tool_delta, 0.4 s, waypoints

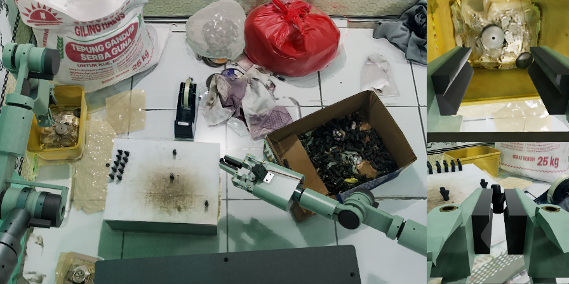R 37 1170 444, -83 25 50, 52 2 86, 9. L -446 1193 606, -7 99 11, -3 -11 99, 45. Camera 1355, 0 92 40, 100 0 0

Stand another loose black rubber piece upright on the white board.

R476512570499518499496 L500500500500500500502
